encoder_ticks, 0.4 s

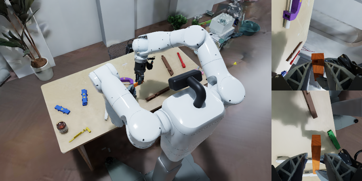R joints 24 -83 -49 -69 -94 -39 -57, 436 7 179, -23 20 -95, -94 21 27, 28. L joints 168 80 -95 -113 139 11 -88, 427 36 162, 75 -66 -8, 33 27 91, 20. Camera -277 364 1099, 56 -27 -78, -43 -90 0
2326,1105,1489,1258,975,1599,1397,28,3964,2954,967,767,3626,2176,1043,20

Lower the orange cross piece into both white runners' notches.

2324,1104,1489,1261,976,1600,1392,0,3964,2954,967,767,3626,2176,1044,0
